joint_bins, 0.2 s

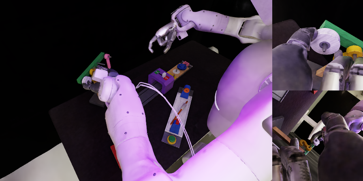R joints 77 -27 23 64 -82 44 8, 511 8 240, -47 59 -66, -88 -35 31, 57, tips -63 -60 200, -58 -126 200, -28 -77 100, -9 -79 93, 10 -87 83. L joints 27 -64 61 102 128 -5 21, 551 388 240, 86 50 -7, 47 -84 -26, 44, tips -54 70 198, -53 126 199, -23 75 103, -3 77 97, 16 85 87. Camera 59 525 703, 52 -42 -75, -63 -78 -1

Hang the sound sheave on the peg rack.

128 128 128 128 128 128 128 161 128 128 128 128 128 128 128 128 128 128 128 128 128 128 128 129 129 128 126 128 126 128 0 128 128 128 128 128 128 128 128 128 128 128 128 128 128 128
